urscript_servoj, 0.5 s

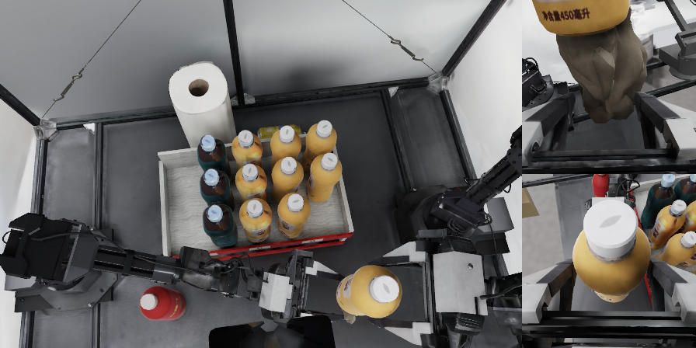R joints 53 -12 -22 -44 95 48, -162 -154 496, 16 74 -65, 98 -19 1, 67. L joints -15 17 7 1 -19 6, -159 -145 285, -25 -96 -9, -96 26 -13, 58. Camera -180 -4 1062, 34 -2 -94, -12 -99 -2
servoj([0.9283, -0.2028, -0.3830, -0.7670, 1.6623, 0.8370]) # right
rq_move(11) # right
servoj([-0.2559, 0.2949, 0.1243, 0.0255, -0.3278, 0.1126]) # left
rq_move(44) # left

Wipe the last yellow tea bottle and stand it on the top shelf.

servoj([0.9307, -0.2027, -0.3823, -0.7693, 1.6626, 0.8405]) # right
rq_move(161) # right
servoj([-0.3397, 0.3048, 0.1013, 0.0392, -0.3303, 0.0947]) # left
rq_move(194) # left
